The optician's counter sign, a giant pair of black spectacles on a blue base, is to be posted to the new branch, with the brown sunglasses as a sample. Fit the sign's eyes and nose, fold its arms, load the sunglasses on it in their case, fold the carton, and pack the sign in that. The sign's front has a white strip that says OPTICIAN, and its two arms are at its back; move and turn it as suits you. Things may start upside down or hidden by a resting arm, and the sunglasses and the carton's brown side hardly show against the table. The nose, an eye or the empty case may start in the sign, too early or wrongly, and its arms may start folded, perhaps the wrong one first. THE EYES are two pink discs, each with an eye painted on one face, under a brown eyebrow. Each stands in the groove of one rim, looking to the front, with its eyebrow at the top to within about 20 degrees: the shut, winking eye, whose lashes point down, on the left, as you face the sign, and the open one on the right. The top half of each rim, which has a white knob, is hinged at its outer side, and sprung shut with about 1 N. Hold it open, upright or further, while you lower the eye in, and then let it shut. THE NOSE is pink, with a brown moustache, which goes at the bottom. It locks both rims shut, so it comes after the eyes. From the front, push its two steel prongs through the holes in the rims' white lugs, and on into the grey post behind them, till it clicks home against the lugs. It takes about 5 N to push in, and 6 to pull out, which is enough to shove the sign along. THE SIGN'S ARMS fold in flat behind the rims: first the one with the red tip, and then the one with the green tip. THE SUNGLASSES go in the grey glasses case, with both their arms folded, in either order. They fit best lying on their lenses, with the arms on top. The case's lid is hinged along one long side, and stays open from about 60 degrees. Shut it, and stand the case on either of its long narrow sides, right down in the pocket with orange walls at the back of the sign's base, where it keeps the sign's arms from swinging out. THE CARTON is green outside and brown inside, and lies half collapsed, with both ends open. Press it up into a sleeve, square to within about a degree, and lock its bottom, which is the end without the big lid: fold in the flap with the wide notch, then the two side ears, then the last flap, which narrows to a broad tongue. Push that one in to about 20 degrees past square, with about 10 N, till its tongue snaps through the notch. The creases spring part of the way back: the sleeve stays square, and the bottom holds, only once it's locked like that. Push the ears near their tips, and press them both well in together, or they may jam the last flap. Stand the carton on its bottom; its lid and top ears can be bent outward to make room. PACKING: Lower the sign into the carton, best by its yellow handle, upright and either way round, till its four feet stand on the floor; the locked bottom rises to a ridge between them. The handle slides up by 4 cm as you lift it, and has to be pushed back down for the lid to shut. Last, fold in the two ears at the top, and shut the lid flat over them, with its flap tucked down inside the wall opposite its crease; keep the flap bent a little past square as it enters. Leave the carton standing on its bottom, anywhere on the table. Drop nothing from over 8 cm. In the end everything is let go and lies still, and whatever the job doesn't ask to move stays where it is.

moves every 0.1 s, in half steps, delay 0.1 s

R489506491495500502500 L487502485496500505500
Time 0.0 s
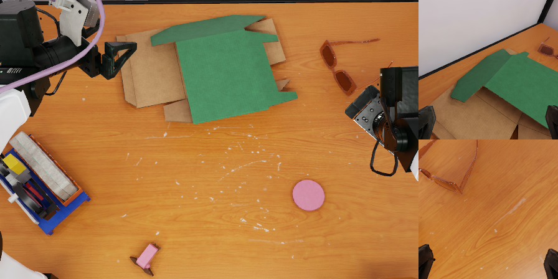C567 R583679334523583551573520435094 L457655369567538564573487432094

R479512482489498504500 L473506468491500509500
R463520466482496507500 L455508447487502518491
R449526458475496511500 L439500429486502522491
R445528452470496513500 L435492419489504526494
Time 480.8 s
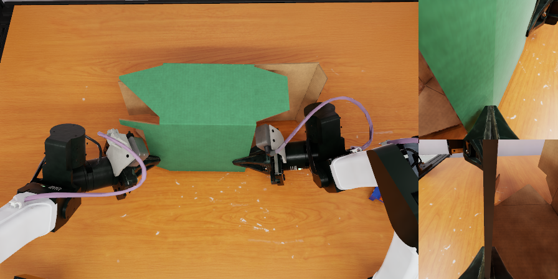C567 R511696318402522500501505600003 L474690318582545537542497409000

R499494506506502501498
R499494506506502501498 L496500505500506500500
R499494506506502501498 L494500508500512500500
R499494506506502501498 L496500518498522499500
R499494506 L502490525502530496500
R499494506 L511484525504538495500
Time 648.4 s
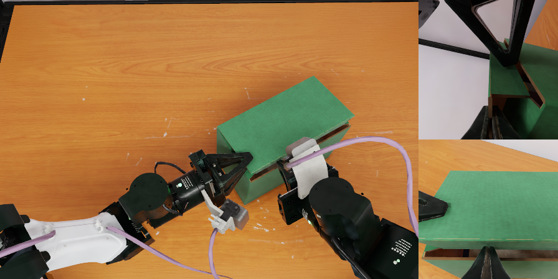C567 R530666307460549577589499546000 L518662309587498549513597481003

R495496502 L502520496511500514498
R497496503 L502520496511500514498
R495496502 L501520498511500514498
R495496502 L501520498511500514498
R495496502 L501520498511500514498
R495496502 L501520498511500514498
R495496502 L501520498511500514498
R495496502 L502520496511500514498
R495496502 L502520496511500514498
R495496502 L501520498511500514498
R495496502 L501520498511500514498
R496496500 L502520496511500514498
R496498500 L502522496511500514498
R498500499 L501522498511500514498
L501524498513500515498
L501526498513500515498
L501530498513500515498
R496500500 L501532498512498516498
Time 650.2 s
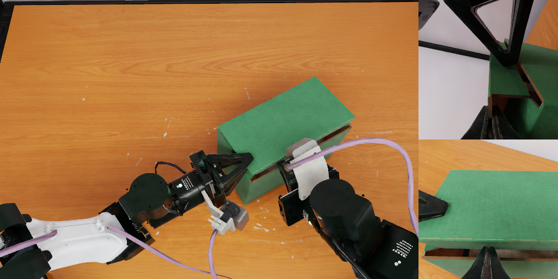C567 R530666306460549577588499547000 L518662309587497548512598483003

R496498500 L500532500512498516498
R496498500 L500532500511498516498
R497498503 L500532500510498517498
R497498503 L500530500510498517497
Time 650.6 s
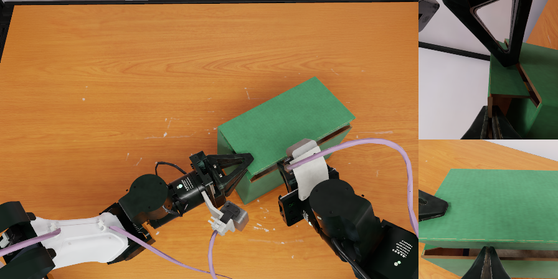C567 R530666306460549577588499547000 L518662309588496548513598485003

R495496502 L500532500510498517497
R495496502 L500532500510498517497
R495496502 L500532500510498517497
R495496502 L500532500508498517497
R495496502 L500532500508498517497
R495496502 L500532500508498517497
R495496502 L500530500508498517497
R495496502 L500530500508498517497
R495496502 L500532500508498517497
R495496502 L500532500508498517497
R495496502 L500530500508498517497
R496496500 L500530500508498517497
R498496499 L499530502508498517497
R500494496 L499528502508498517497
R501494492 L498528504508498517497
R501494492 L498528504508498517497
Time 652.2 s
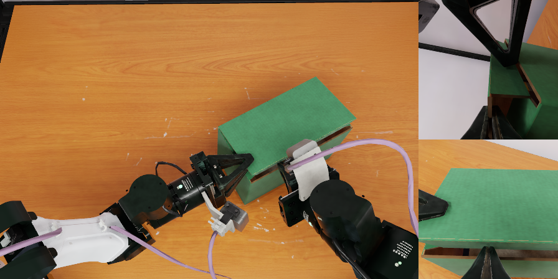C567 R530666306460549577588499547000 L519662308588496547512598485003

R501496492 L497528507506496516497
R500498496 L496528509506494516497
R497502497 L496528509504494515497
R497502497 L493528510504494515497
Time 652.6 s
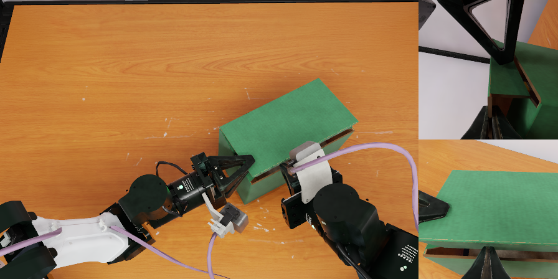C567 R531665305460548578589499547000 L519662308589496546512598487003

R497502497 L493528510504494515497
R497504497 L495528511504494515497
R496502498 L495528511504492515497
R496504498 L493528510504492515497
R496504498 L493528510504492515497
R496504498 L493528510504492515497
R496502498 L495528511504492515497
R496504498 L493528510504492515497
R496504498 L493528510504494515497
R496504498 L495528511504492515497
R496502498 L493528510502492514497
R496502498 L493526510501492513497
R496502498 L493524512497492512497
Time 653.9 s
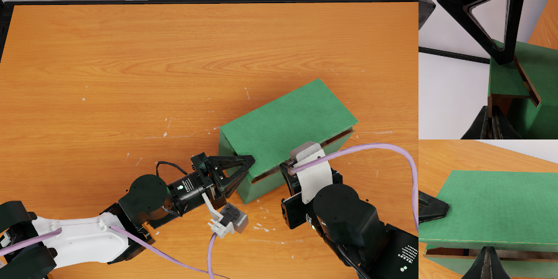C567 R531665305460548578589499546000 L519662308589496546512598487003

R496502498 L493522512495492511497
R496502498 L493520512491490509497
R496502498 L493520512489490506497
R496504498 L493518512487490505497
R496504498 L492518514487490505497
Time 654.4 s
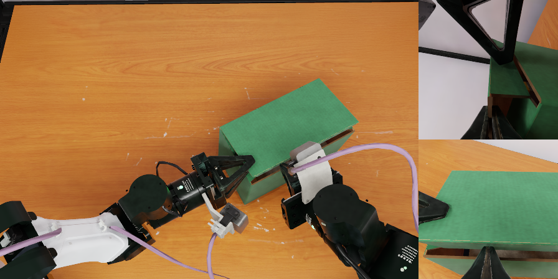C567 R531665305460547578589500546000 L519662308589496546511598487003

R496502498 L492518514487490505497
R498502499 L493518512487490505497
R496504498 L492518514487490505497
R496502498 L493518512487490505497
R496504498 L493518512487490505497
R498504499 L493518512487490505497
R496504498 L492518514487490505497
R496502498 L493518512487490505497
R496502498 L493518512487490505497
R496504498 L493518512487490505497
R496502498 L493518512487490505497
R498504499 L493518512487490505497
R496502498 L493518512487490505497
R496502498 L492518514487490505497
R496502498 L492518514485490504497
R498504499 L491518516485490504497
R498504499 L490516517483490503497
R496502498 L489516519483490503497
R496504498 L488516521481490503498
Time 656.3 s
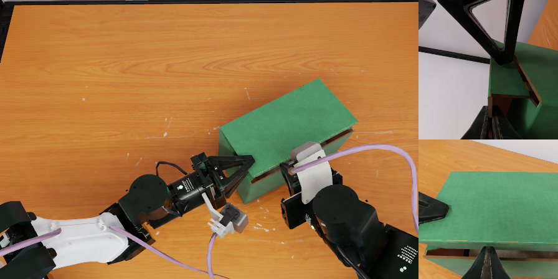C567 R531665305460547579589500546000 L519662308589496546512598486003

R498504499 L488516521481490503498
R499504497 L488516523481490503498
R499506497 L488516521483490503498
R500508496 L489516519483490503498
